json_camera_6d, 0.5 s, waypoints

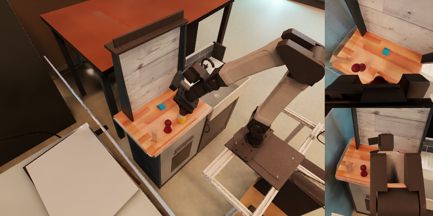R 97 10 861, -53 38 76, 35 -72 60, 37. Camera 735, 0 -65 -76
{"arm": {"position": [0.097, 0.010, 0.861], "rotation": [-0.770, -0.587, -0.251, 0.349, -0.717, 0.603], "gripper": 0.037}}

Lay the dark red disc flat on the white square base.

{"arm": {"position": [0.090, 0.017, 0.863], "rotation": [-0.765, -0.577, -0.285, 0.317, -0.723, 0.614], "gripper": 0.000}}
